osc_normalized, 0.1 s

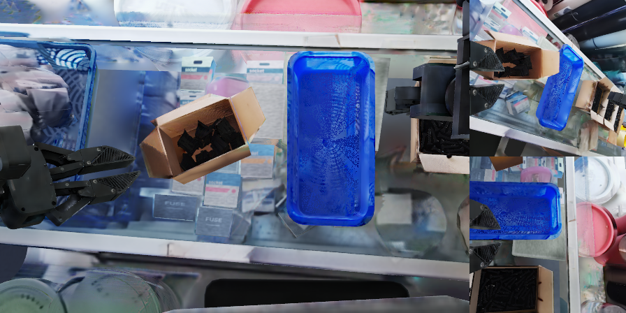R 368 -129 165, 21 21 -96, -3 -98 -22, 17. L 277 233 185, 28 -65 -71, -92 -40 0, 17. Camera 152 -4 860, 21 13 -97, 3 -99 -13

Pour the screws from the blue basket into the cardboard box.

done
